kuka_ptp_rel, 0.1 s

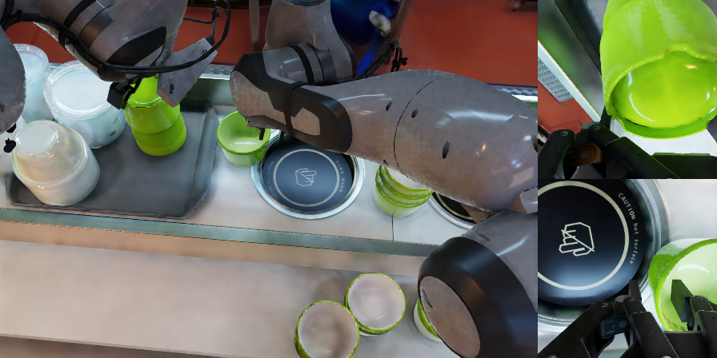R joints 25 28 5 -94 6 125 24, 585 12 190, -3 13 -99, -3 99 13, 36. L joints -3 12 -12 -110 32 121 -99, 619 284 263, 16 38 -91, -92 39 1, 85. Camera 57 -27 961, 48 4 -88, 8 -100 0

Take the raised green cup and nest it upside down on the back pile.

R: PTP_REL {A1 -0.01, A2 0.20, A3 0.00, A4 0.03, A5 -0.01, A6 0.16, A7 -0.02}
R: GRIP(35.5)
L: PTP_REL {A1 -0.04, A2 0.14, A3 0.08, A4 -0.07, A5 0.10, A6 0.20, A7 -0.11}
L: GRIP(45.8)
